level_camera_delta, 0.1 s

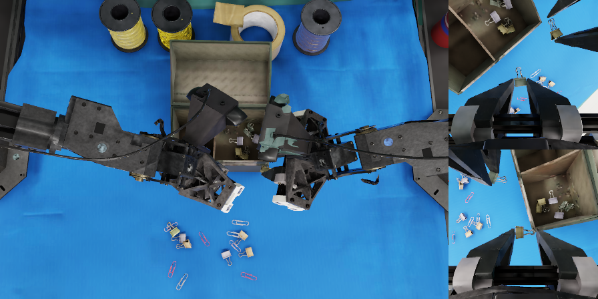R 91 661 127, -51 86 6, 25 8 96, 26. L -1 657 104, 41 91 2, 74 -32 -58, 16. Camera 781, 2 97 23, 100 -2 0

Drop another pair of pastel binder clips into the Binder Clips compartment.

R490493522499501507481 L514495525502502489485
